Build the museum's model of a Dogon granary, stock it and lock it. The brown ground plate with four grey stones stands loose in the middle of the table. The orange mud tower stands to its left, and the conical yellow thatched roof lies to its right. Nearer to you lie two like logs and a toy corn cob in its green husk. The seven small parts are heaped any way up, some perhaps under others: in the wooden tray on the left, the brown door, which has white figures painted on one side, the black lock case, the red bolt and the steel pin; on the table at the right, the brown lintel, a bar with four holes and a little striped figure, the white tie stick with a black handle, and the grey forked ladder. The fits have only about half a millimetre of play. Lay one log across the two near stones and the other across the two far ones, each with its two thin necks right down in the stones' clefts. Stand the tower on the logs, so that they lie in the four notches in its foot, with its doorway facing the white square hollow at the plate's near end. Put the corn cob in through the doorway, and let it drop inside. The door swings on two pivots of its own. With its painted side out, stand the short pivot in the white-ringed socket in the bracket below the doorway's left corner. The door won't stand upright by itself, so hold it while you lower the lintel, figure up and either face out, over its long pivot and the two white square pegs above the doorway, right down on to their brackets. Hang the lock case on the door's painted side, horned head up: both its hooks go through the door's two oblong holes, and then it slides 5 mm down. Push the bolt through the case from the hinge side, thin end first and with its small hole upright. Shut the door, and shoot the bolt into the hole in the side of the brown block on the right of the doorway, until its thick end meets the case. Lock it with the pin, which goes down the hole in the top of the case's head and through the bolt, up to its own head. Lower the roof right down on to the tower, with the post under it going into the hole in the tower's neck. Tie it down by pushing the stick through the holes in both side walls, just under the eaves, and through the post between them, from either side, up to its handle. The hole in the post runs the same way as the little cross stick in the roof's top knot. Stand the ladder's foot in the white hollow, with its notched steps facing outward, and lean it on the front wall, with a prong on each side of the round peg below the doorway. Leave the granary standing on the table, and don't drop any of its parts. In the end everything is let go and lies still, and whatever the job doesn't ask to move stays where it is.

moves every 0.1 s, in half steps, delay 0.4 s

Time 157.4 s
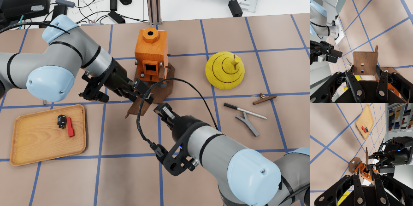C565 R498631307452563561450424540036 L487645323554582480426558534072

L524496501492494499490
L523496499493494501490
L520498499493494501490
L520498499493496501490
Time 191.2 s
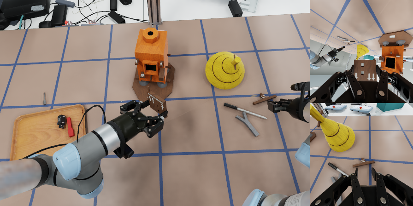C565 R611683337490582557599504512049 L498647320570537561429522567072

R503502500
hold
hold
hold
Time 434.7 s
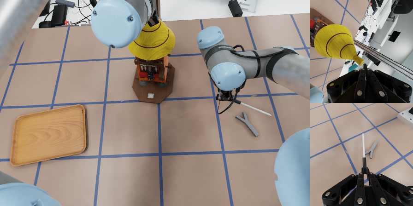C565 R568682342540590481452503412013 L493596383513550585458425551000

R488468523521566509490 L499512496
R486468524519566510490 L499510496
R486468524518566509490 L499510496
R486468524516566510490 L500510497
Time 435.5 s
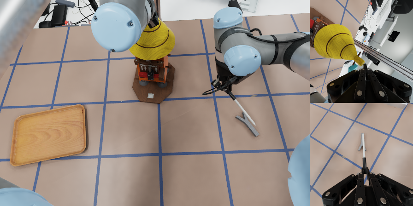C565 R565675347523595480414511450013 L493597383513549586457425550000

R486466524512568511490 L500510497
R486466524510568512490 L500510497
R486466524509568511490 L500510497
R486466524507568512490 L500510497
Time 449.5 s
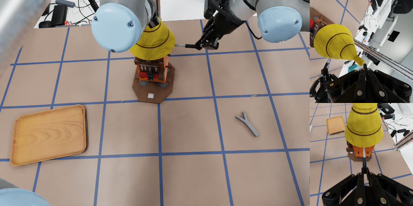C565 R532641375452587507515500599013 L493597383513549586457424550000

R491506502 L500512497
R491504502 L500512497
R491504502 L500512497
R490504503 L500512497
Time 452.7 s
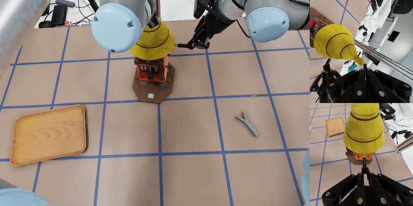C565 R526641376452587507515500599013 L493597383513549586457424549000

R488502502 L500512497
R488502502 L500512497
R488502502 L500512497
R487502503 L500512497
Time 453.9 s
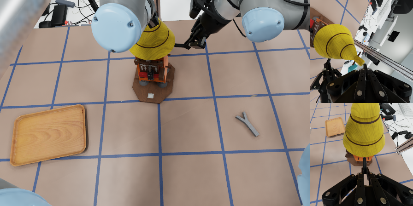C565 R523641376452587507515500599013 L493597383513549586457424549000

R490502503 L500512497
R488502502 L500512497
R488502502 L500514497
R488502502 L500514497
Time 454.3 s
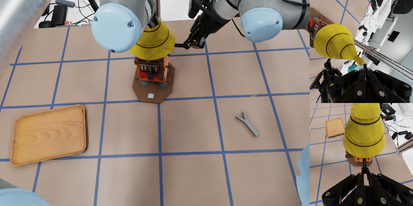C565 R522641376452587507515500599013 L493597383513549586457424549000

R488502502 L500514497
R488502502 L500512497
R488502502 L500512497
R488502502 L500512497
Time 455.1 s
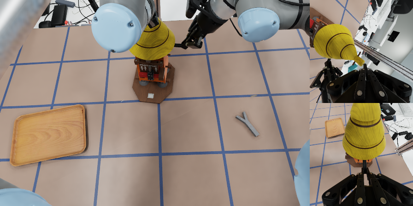C565 R520641377452587507515500599013 L493597383513549586457424549000

R490502503 L500514497
R490502503 L500514497
R490502503 L500512497
R490502503 L500512497
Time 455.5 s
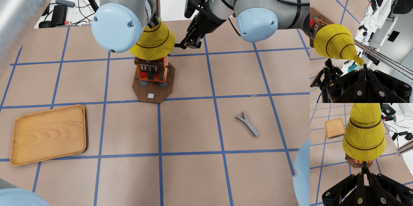C565 R519641377452587507515500599013 L493597383513549586457424549000

R488502502 L500512497
R488502502 L500512497
R488502502 L502512496
R487502503 L502512496
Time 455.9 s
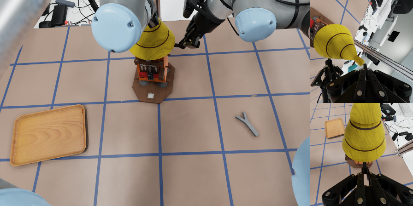C565 R518641377452587507515500599013 L493597383513549586457424549000

R488502502 L500514497
R488502502 L500514497
R490502503 L500512497
R490502503 L500512497
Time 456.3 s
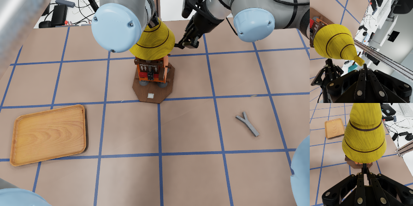C565 R517641377452587507515500599013 L493597383513549586457424549000

R488500502 L500512497
R488500502 L500512497
R488500502 L500512497
R487502503 L500514497
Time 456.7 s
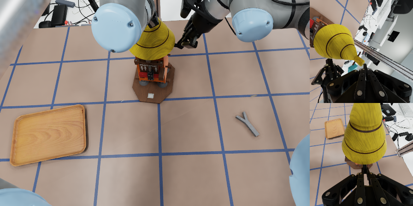C565 R516641377452587507515500599013 L493597383513549586457424549000

R487502503 L500514497
R490502503 L500514497
R494502502 L500514497
R496500501 L502512496
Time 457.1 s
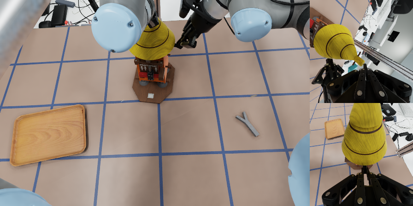C565 R516641377452587507515500599013 L493597383513549586457424549000

R496500501 L502512496
R496500501 L500512497
R496500501 L500512497
L500514497
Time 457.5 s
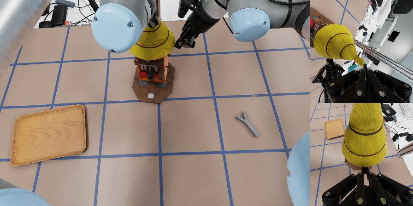C565 R515641378452587507515500599013 L493597383513549586457424549000

L500512497
L500514497
R498500501500500500514 L500512497
R498502501500500500512 L500512497
R498502501500500500512 L500512497
R498502501500500500512 L502514496
L500512497
L500512497
L500512497
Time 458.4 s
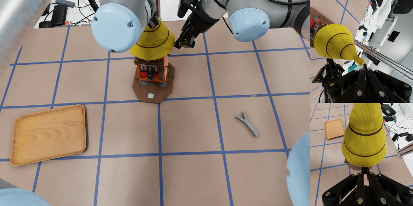C565 R514641378452587507515500599017 L493597383513549586457424549000

L500512497
L500512497
L500512497
L500512497
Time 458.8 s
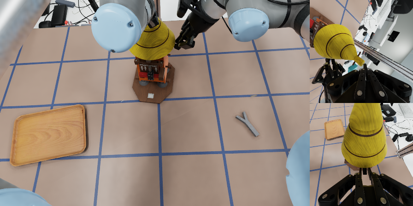C565 R514641378452587507515500599024 L493597383513549586457424549000

L500512497
L500514497
L500512497
L500512497
L500512497
L500512497
L500512497
L500512497
L500514497
R513472497 L500482497
R527446495 L500452497
R538444489496502498500 L500454497
R542448485495506497500 L503456500
R543462480493508495500 L502474499
R545474476492508494500 L503488500
R542480475491510492500 L502496499
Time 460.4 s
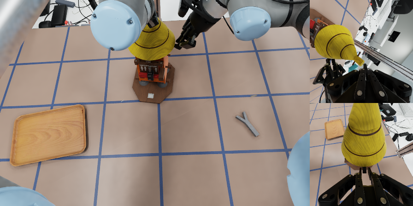C565 R515640377452587507515501599024 L493595383513550586457425550000

R539494472489510491500
R538504471489510491500
R535512470488512489500
R534518469488512489500
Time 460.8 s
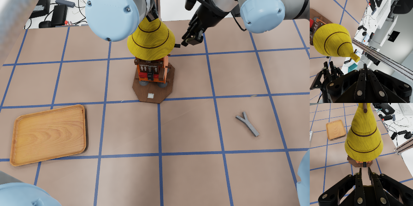C565 R520635376453588506517503598024 L493591383513550586458425550000

R534520469488512489500
R534522469488512489500
R531520472489512491500
R531522472488512489500 L500500500500500500530
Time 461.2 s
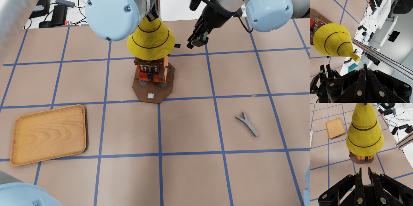C565 R525635372457590504522506597024 L493591383513550586458425550000

R530522470488512489500 L500500500500500500530
R531522469488512489500 L500500500500500500530
R531524469488512489500 L500500500500500500530
R534524469488512489500 L500500500500500500518
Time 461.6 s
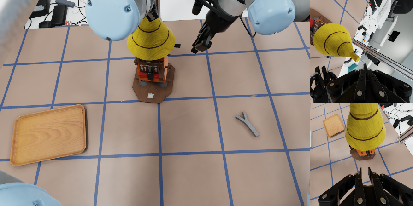C565 R529638369461592501527510596024 L493591383513550586458425550000

R534524469488512489500
R532522470490512488500
R532522470490512488500
R532522470490512488500
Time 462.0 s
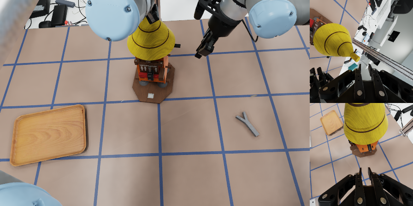C565 R532640365465594499532513594024 L493591383513550586458425550029

R532524470490512488500
R532524470490512488500
R534524469490512488500
R534524469491512489500
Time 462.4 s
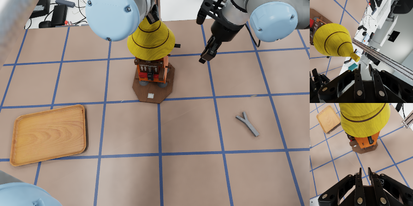C565 R536643362470595496538516591024 L493591383513550586458425550030

R534524469491512489500
R526518475492508491500
R526518475492508491524
R526520475492508491524
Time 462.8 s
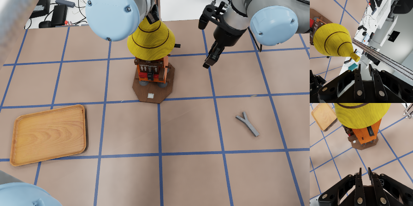C565 R540647359474596493543518589024 L493591383513550586458425550030

R529520473491510489524
R531522472491510489523
R532524470490512488508
R532524470490512488500
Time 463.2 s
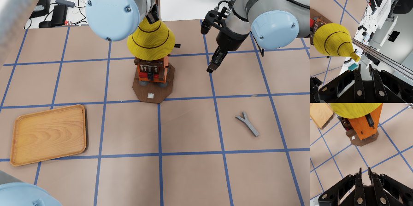C565 R544649355478597491547519586025 L493591383513550586458425550030

R532524470490512488500
R526520475492510491500
R528520474492508491500
R528520474492508491500
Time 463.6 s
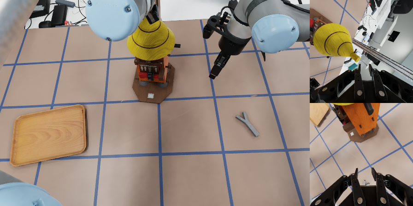C565 R547652352481598488552520583048 L493591383513550586458425550030

R529520473491510489500
R531522472493510488500
R532522470491510486500
R534524469491510486500
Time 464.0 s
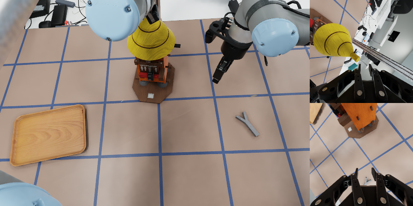C565 R551655349485598485556521580048 L493591383513550586458425550030

R535524470491510486500
R529520476493510488500
R529520476494510490500
R528520474494510490500
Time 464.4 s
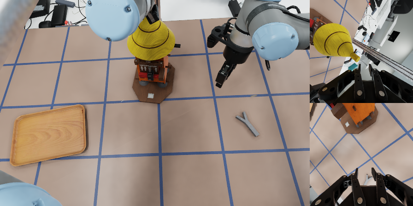C565 R554658346489598482560521577048 L493591383513550586458425550030

R531522472493510488500
R531522472493510488500
R534522472491510486500
R534524472491510486500
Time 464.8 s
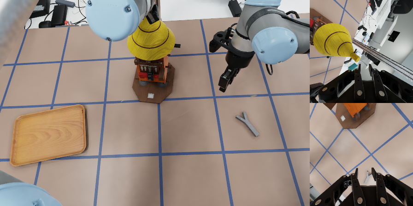C565 R558661343493598479564520574048 L493591383513550586458425550030

R535524470491510486500
R529522473493508488500
R529524473493508488500
R529524473493508488500
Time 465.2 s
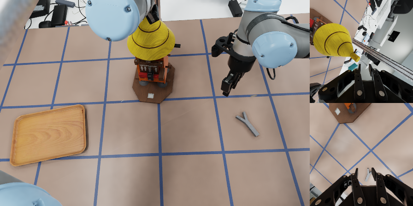C565 R561663340497597477568519571048 L493591383513550586458425550030

R531526472493510488500
R532526470493510488500
R532526470493510488500
R532526470491510486500
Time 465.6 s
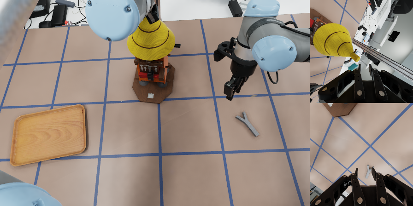C565 R565666336501596474572518567048 L493591383513550586458425550030

R532526470491510486500
R531524474493508488500
R531524472493508488500
R531524472494508487500
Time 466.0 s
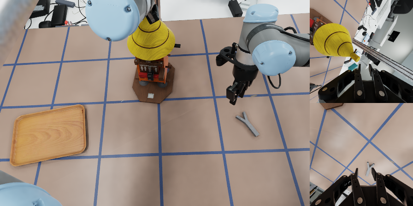C565 R569669333505595471575516564048 L493591383513550586458425550030

R532526470494508487500
R532526470493508485500
R532526470493510485500
R532526470493510485500
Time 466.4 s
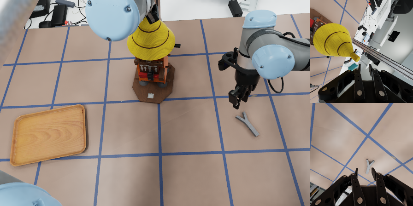C565 R572672330508594467578514561048 L493591383513550586458425550030

R532526470493510485500
R531524472494508487500
R529522473494508487500
R526520475495506488500
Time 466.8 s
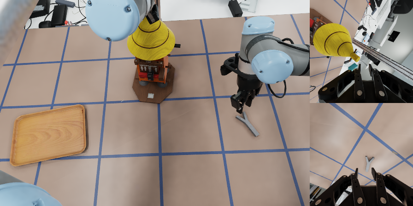C565 R576675326513593465581511557048 L493591383513550586458425550030

R525520477494506490500
R523518478495506491500
R520516481495506491500
R520514483496504493500
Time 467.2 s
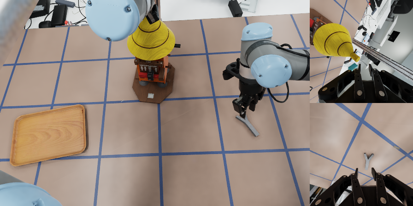C565 R580678323516591462584508554048 L493591383513550586458425550030

R518514485496504493500
R517512486496504493500
R515512487498504494500
R513510487498502494500
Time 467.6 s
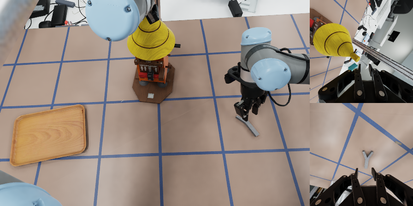C565 R582680320519589460585505552048 L493591383513550586458425550030

R511510488498502494500
R509508489
R509508492
R509506492499502496500
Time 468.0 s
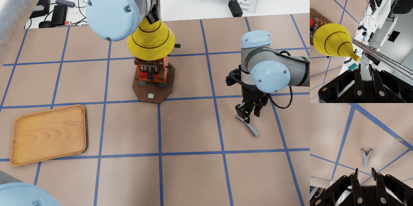C565 R584681318521588458586504550048 L493591383513550586458425550030

R508506494
R508506494
R508506494497502497500
R506506495
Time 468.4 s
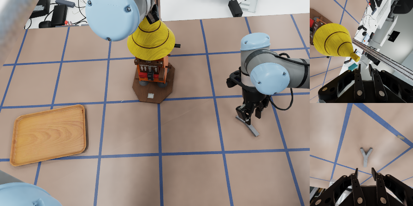C565 R586682317522588457587502550048 L493591383513550586458425550030

R506506495
R505504493497502497500
R506504492
R506504492
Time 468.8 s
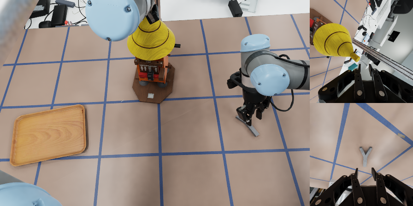C565 R586683317523587457587501549048 L493591383513550586458425550030

R506504492499502496500
R508504494
R506504495
R505504496
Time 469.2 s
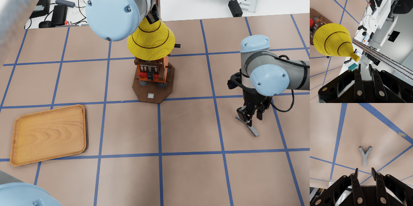C565 R587683316523587456587501549048 L493591383513550586458425550030

R503504497
hold
hold
hold
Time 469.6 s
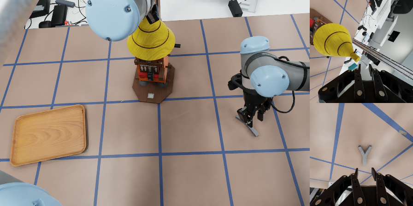C565 R588683315524586456588500548048 L493591383513550586458425550030

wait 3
R503510495500500500484
R506520492500500500484
R510530487500498500484
R513536484
R513534484
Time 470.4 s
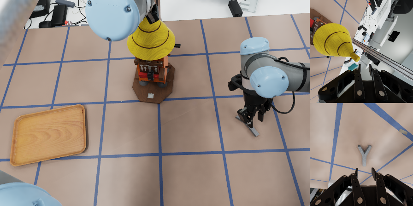C565 R588684315525586456588500548048 L493591383513550586458425550030

R511536483
R511538483
R512540480
R510532484
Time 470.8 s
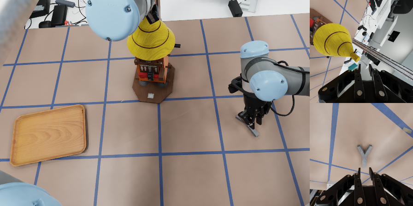C565 R589687314525586456588499548032 L493591383513550586458425550030

R508530485
R508528485
R507520489
R504514492
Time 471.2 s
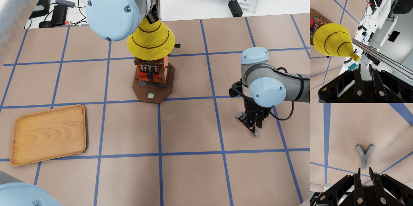C565 R591692311525586456587499548032 L493591383513550586458425550030

R502508496
R500504497
R500502500500500500468
R500500500500500500468
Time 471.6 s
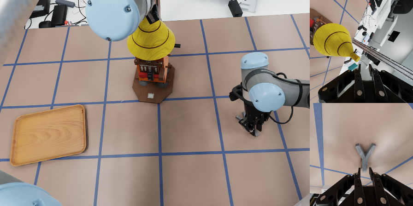C565 R592695310525586456587499548032 L493591383513550586458425550030

R500500500500500500468
hold
R500500500500500500484
R500500500500500500485
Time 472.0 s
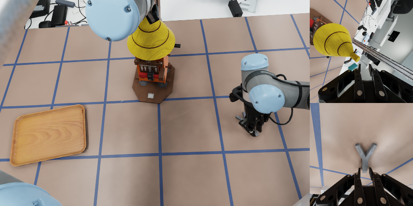C565 R592696309525586456587499548032 L493591383513550586458425550030

R500500500500500500485
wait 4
R500474500
R500450500
R500424500
R500406503
R500424503
R500444503
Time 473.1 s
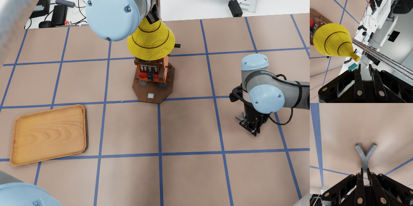C565 R592695309525586456587500549016 L493591383513550586458425550030

R500466503
R500482503
R500490503
R500494503
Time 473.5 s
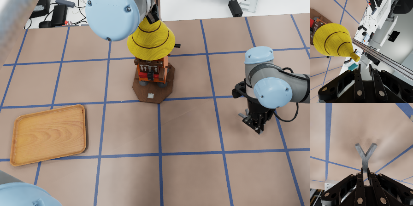C565 R592686309525586455587500549016 L493591383513550586458425550030

R500496503
hold
hold
hold
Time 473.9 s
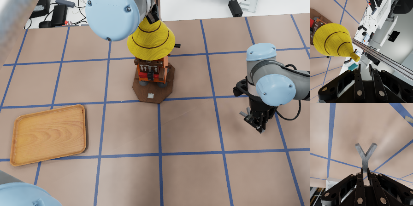C565 R592683309525586456587500549016 L493591383513550586458425550030

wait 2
R493500501498498504490 L498502488495504497512
R487498500498496510490 L496504477492506494512
R480496501496494514490 L495506465488510492512
R477496501494492515490 L493504457487512490512
